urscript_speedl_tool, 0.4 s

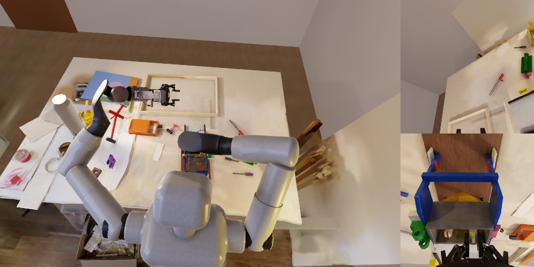R -15 984 577, -2 92 40, -100 0 -5, 11. L -84 769 731, 80 44 41, -2 69 -72, 32. Camera 1152, 2 82 57, 100 -3 0

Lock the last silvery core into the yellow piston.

speedl(in_tool([0.008, 0.000, 0.019, 0.00, 0.00, 0.00]), a=5) # right
rq_move(255) # right
speedl(in_tool([0.000, 0.000, 0.000, 0.00, 0.00, 0.00]), a=5) # left
rq_move(140) # left
